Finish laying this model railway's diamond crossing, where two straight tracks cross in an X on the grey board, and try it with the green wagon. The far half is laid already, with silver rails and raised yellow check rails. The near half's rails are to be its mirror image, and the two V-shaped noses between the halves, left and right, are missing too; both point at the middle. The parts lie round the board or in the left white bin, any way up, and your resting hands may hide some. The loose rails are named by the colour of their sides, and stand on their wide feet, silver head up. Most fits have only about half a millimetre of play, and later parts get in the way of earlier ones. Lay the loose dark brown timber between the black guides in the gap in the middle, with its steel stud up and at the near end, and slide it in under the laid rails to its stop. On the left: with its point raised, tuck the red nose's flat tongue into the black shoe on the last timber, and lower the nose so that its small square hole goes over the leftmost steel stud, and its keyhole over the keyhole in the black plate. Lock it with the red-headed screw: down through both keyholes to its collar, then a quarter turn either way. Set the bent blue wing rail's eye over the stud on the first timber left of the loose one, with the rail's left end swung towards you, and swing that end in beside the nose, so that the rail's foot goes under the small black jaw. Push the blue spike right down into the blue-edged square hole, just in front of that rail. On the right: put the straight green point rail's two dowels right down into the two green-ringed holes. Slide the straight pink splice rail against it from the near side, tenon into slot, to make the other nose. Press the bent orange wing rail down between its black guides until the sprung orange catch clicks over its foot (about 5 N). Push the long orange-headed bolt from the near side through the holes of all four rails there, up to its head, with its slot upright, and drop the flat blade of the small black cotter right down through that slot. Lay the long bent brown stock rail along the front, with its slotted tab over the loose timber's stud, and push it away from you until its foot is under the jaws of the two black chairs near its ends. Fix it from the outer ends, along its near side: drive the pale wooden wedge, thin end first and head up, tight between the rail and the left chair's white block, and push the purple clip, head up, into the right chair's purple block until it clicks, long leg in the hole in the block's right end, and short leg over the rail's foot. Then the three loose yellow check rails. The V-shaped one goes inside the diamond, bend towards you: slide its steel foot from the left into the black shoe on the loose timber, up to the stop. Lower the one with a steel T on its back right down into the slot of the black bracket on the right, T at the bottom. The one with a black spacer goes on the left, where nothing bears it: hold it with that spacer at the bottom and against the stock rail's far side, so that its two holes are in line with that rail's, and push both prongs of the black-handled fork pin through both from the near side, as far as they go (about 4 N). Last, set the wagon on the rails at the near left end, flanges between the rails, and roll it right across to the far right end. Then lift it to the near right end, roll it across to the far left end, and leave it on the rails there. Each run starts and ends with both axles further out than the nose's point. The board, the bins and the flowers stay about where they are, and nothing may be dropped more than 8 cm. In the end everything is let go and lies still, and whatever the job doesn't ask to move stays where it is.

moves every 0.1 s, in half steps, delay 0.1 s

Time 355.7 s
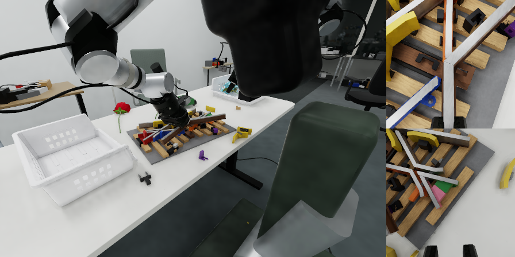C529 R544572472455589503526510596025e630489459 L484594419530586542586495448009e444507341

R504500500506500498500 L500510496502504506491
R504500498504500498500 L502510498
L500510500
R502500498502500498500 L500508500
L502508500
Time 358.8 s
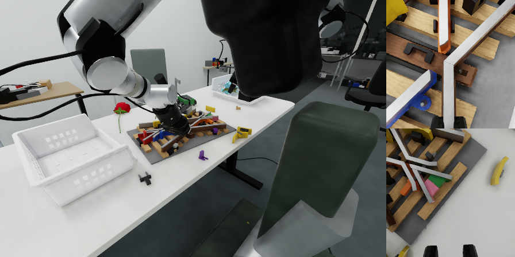C529 R546571472459591510525500597025e631491456 L485603418527586542584500446009e448511342

L500506500
hold
hold
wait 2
L500500500500500500514
L500500500500500500505
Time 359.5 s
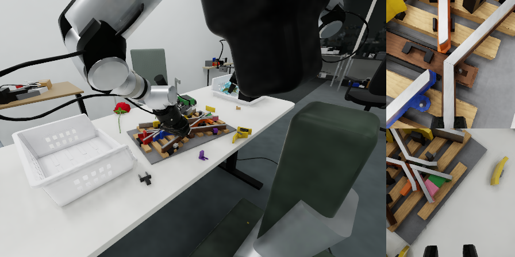C529 R546571472459591510525500597025e631491456 L485604418528586542584500446010e448511343

hold
hold
hold
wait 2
L498500502
L496500504
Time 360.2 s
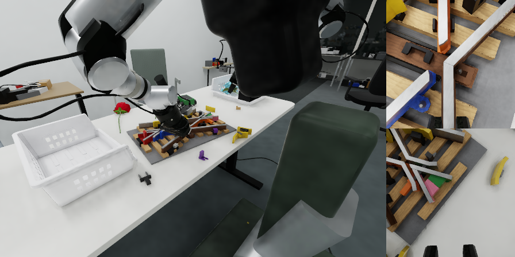C529 R546571472459591510525500597025e631491456 L485604418528586542584500446014e448511343

L496500504
L498500504
L498500506
L496498506
L496498506
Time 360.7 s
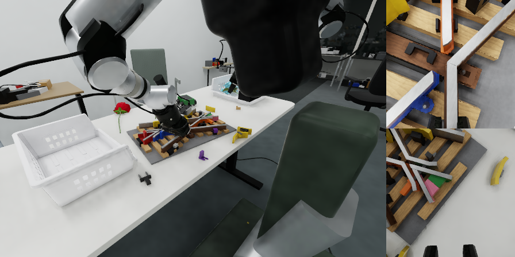C529 R546571472459591510525500597025e631491456 L484604419528586542584499446014e448511344

L496500506
L494500506
L494498506
L496498504
L496500502
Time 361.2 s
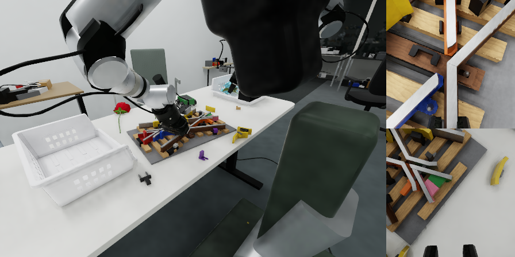C529 R546571472459591510525500597025e631491456 L484604420528586542584499446014e447511344

L498500502
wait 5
L500500498
L502500496
L496474486
L489448476
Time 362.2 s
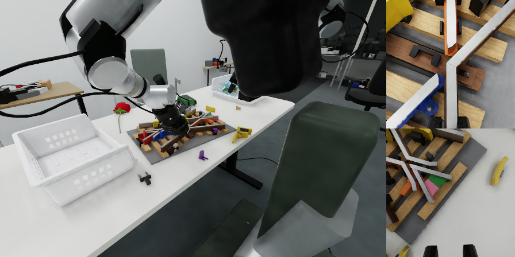C529 R546571472459591510525500597025e631491456 L483603420528586543584500446014e447511344

L490464482
L496492492
L502502496
L502502496
L502500496
L502500496
L502500496
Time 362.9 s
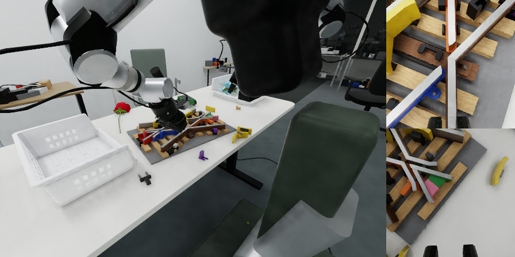C529 R546571472459591510525500597025e631491456 L482597418527586543584500446014e444507340

L502502496
hold
hold
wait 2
R504504506504494496500
R506510512506488492500
